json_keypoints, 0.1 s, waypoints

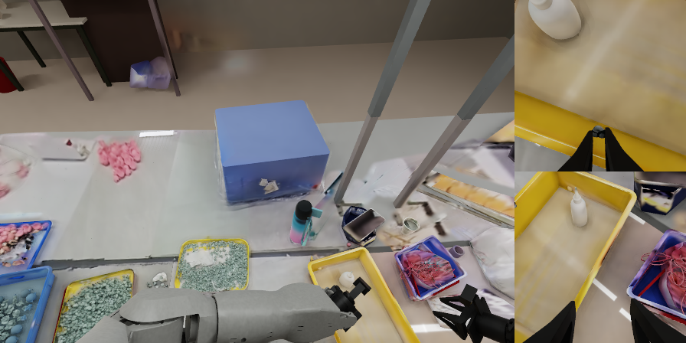R 323 -440 201, 52 47 -71, 67 -74 1, 44. L 346 -187 102, 19 -27 -94, -81 -59 1, 10. Base. Camera 160 62 995, 64 1 -76, -1 -100 -2
{"right": {"points": [260.2, -496.3, 286.0, 301.3, -416.3, 200.4, 344.4, -463.6, 200.8]}, "left": {"points": [323.2, -153.9, 215.3, 334.3, -195.5, 102.3, 358.4, -177.8, 102.1]}, "base": [0.0, 0.0, 0.000]}

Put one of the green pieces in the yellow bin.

{"right": {"points": [259.8, -497.0, 286.2, 301.0, -417.7, 199.9, 344.4, -465.8, 200.7]}, "left": {"points": [323.1, -174.4, 213.7, 338.1, -216.2, 101.6, 357.6, -203.1, 101.8]}, "base": [0.0, 0.0, 0.001]}
